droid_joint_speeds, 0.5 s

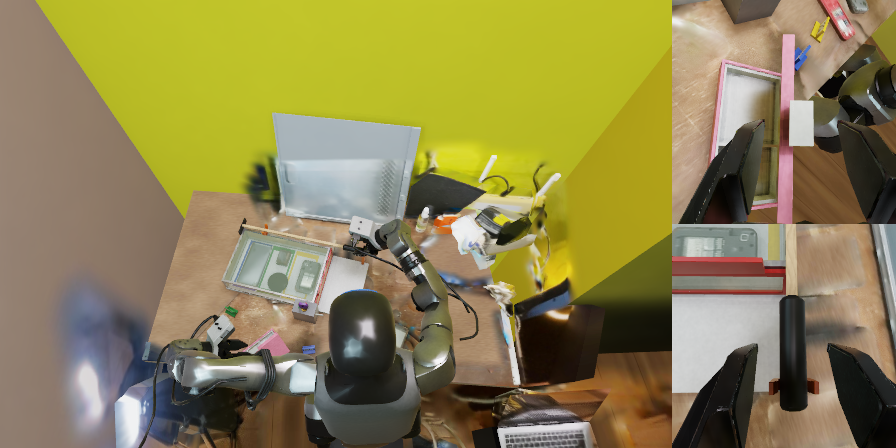R joints -76 -22 32 37 5 41 64, 379 -11 120, 17 59 -79, 96 -28 -1, 42. L joints -30 120 -94 7 -89 -30 -76, 95 283 122, 14 -75 -65, -68 -55 49, 46. Camera -143 41 1156, 50 1 -87, -3 -100 -2

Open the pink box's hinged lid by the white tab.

[0.00, 0.00, 0.00, 0.00, 0.00, 0.00, 0.00, 0.49, 0.01, -0.03, -0.02, -0.04, 0.03, -0.03, 0.08, 0.43]
